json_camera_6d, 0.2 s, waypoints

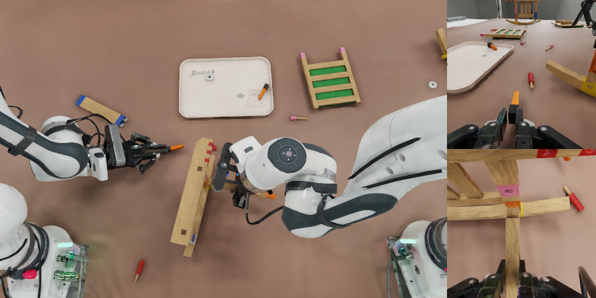R 38 108 977, -23 28 93, 23 -92 33, 16. L -186 4 1072, 89 -13 43, 29 89 -34, 12. Camera 1034, -2 -35 -94
{"right": {"position": [0.038, 0.108, 0.977], "rotation": [-0.945, -0.292, -0.149, 0.231, -0.916, 0.329], "gripper": 0.016}, "left": {"position": [-0.186, 0.004, 1.072], "rotation": [0.337, -0.430, -0.838, 0.294, 0.893, -0.340], "gripper": 0.012}}

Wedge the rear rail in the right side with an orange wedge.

{"right": {"position": [0.038, 0.108, 0.977], "rotation": [-0.945, -0.291, -0.148, 0.231, -0.916, 0.328], "gripper": 0.000}, "left": {"position": [-0.180, -0.009, 1.046], "rotation": [0.336, -0.357, -0.872, 0.281, 0.921, -0.269], "gripper": 0.000}}
